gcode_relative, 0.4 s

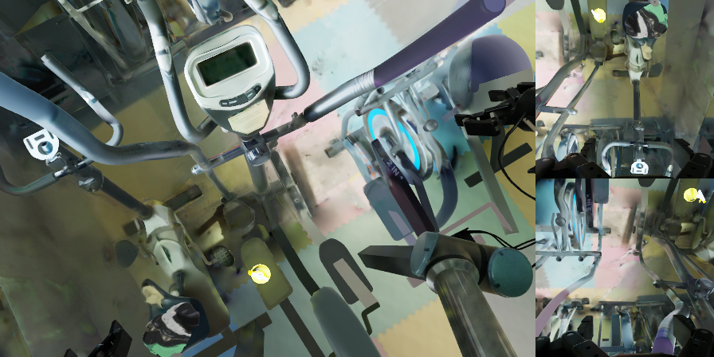R 374 -427 1400, 48 6 -87, -5 100 3, 87. L 377 429 1400, 48 -2 -88, -1 100 -2, 88. Camera 359 74 2074, 16 -10 -98, -52 -85 0

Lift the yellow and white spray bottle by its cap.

T1 G91 G1 X2.7 Y38.3 Z-90.1 A3.6 B-2.5 C14.1 S81.6
T2 G91 G1 X-8.0 Y-37.2 Z-106.7 A-0.9 B3.1 C4.0 S87.6
